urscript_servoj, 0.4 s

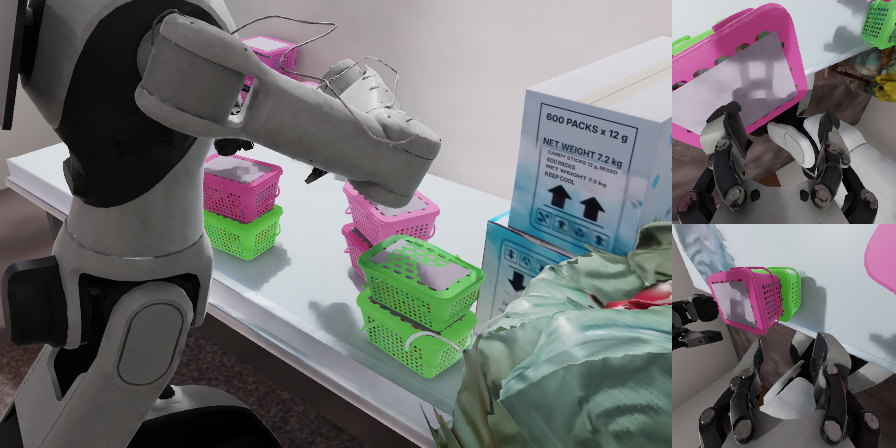R joints -20 -72 6 -92 23 39 46, 323 134 253, -10 60 -79, 30 -74 -60, 56. L joints 23 7 1 -127 -28 17 -43, 239 291 252, 8 -42 -90, 14 -89 43, 81. Camera -234 -1027 833, 42 77 -49, 88 -48 -1
servoj([-0.3487, -1.2643, 0.1071, -1.5995, 0.3979, 0.6829, 0.7982]) # right
rq_move(135) # right
servoj([0.4024, 0.1220, 0.0138, -2.2095, -0.4956, 0.3049, -0.7551]) # left
rq_move(83) # left

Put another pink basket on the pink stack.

servoj([-0.3369, -1.4387, 0.0631, -1.4792, 0.3681, 0.6364, 0.8067]) # right
rq_move(136) # right
servoj([0.4322, 0.2996, 0.0823, -2.2221, -0.5654, 0.2476, -0.6616]) # left
rq_move(85) # left
